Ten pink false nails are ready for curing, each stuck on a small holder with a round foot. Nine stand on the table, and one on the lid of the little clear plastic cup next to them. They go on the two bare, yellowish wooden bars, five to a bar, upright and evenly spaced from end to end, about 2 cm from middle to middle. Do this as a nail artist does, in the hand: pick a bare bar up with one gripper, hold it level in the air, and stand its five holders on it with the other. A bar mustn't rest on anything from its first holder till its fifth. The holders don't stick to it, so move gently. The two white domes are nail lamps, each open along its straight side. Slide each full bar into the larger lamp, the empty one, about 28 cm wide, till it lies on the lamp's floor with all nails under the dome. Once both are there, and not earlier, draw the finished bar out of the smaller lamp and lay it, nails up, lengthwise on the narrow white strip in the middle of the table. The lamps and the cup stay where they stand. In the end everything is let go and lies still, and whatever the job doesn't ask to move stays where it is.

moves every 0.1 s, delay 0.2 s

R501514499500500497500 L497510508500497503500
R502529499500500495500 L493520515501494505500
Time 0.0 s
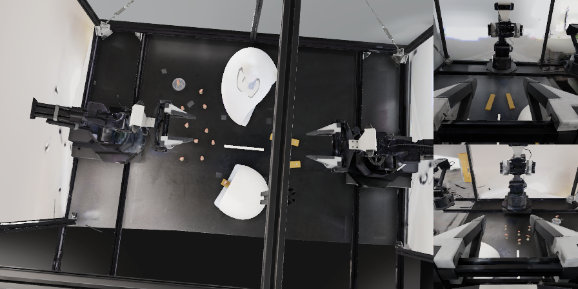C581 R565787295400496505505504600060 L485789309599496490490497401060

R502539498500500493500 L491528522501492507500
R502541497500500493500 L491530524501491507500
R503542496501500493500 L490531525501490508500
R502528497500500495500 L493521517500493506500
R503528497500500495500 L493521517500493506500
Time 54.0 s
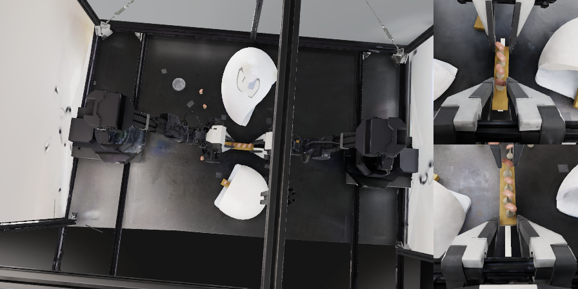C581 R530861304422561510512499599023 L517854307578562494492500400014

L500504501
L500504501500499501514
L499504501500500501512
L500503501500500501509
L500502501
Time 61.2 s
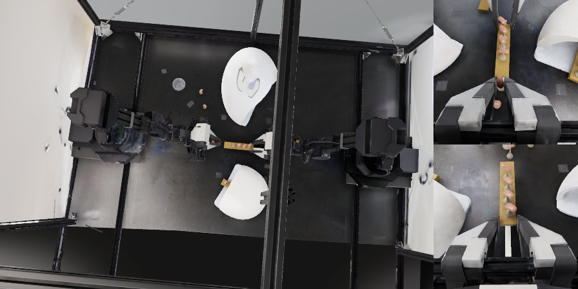C581 R530861304422561510512499599023 L504853308578563495494499400008

L510499498
L510498498
L510498498500501500492
L508498499
L505499499
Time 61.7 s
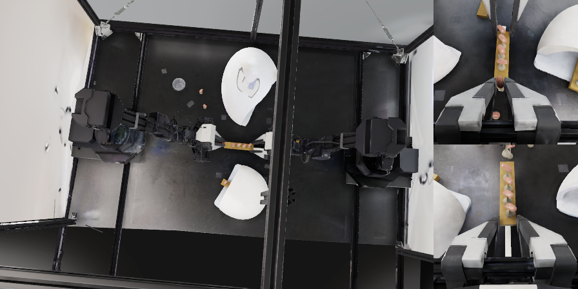C581 R530861304422561510512499599023 L508853308578563494493499400008

L503499500
L502499500
L502499500
L502499500
L502499501
hold
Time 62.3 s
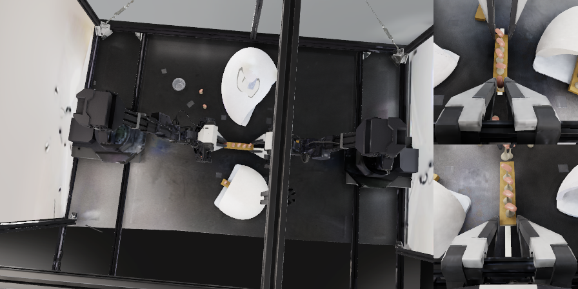C581 R530861304422561510512499599023 L510852307578563494492500400008

hold
hold
hold
L503503502500499500492
L506506504500497500492
L506507503
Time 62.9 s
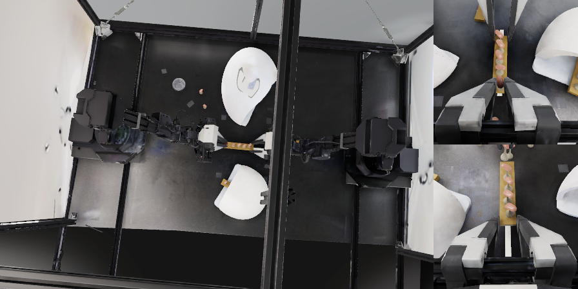C581 R530861304422561510512499599023 L510852307578563494492500400008

L505506503
L503504502
L502503501
L501502501
hold
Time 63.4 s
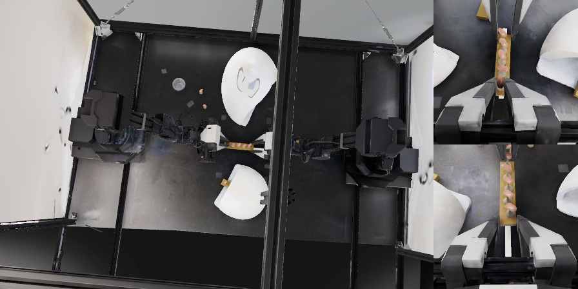C581 R530861304422561510512499599023 L512855308578563495495499400008

L500501502501499499514
L500501502501499500512
L500500501500500500509
hold
hold
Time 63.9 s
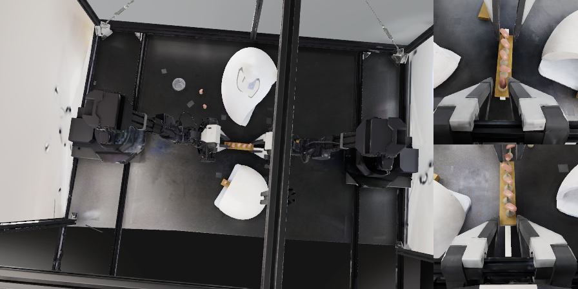C581 R530861304422561510512499599023 L512856308578562496495500400019

hold
L491494501
L482488502
L470489498500502500500
L462496493501504500500
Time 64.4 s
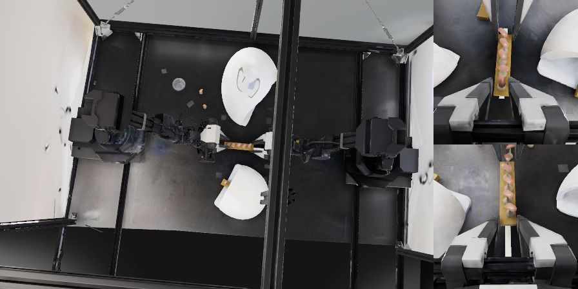C581 R530861304422561510512499599023 L511855308578562496495499400019

L471501492501504500500
R505499501500501500490 L471505488500506500505
R509499501500502499490 L467509485500508500505
R510498501500503500490 L465511484500508500500
R515497502501505500490 L463511483500509500500
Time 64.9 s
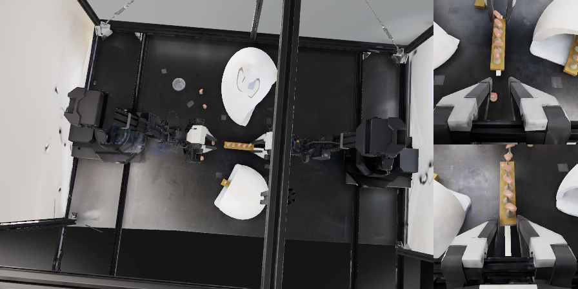C581 R530861304422562511513499599023 L499854307578562493491500400022

R520496503501506501490 L460512483500510500500
R521496503500507501490 L463511484500509500500
R528496505499510501490 L476508490500506501500
R536496506500512500490 L487504495500503501500
R527497504500509500490 L493503499
